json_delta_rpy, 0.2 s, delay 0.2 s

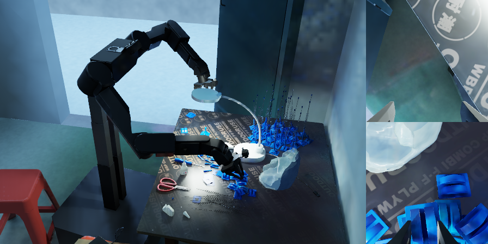R 681 -188 55, 67 4 -74, 6 -100 0, 23. L 338 385 73, 25 -11 -96, -42 -91 0, 60. Camera 880 -1461 1204, -29 77 -56, 94 35 0

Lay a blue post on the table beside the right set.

{"right": {"position": {"x": -0.3, "y": 0.8, "z": -0.7}, "rotation": {"roll": 0.0, "pitch": 0.2, "yaw": 0.1}, "grip": 0.13}}
